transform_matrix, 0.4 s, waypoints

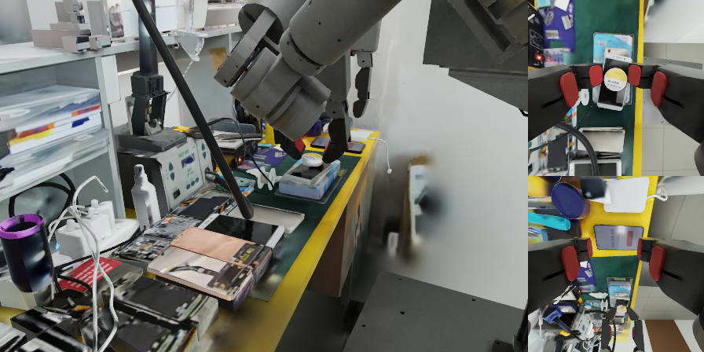R 383 -361 114, 0 16 -99, -100 -6 -1, 106. L 332 -41 82, 2 -38 -93, -100 -6 1, 27. Camera -9 860 438, 43 -81 -39, -88 -47 0
right matrix: 0.061 -0.998 -0.003 0.383 -0.986 -0.061 0.158 -0.361 -0.158 -0.007 -0.987 0.114; gripper: 0.106
left matrix: 0.063 -0.998 0.016 0.332 -0.923 -0.064 -0.379 -0.041 0.379 0.009 -0.925 0.082; gripper: 0.027

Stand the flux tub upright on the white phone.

right matrix: 0.065 -0.998 0.000 0.380 -0.987 -0.064 0.150 -0.359 -0.149 -0.009 -0.989 0.112
left matrix: 0.067 -0.998 0.014 0.334 -0.924 -0.067 -0.377 -0.037 0.377 0.013 -0.926 0.077; gripper: 0.070
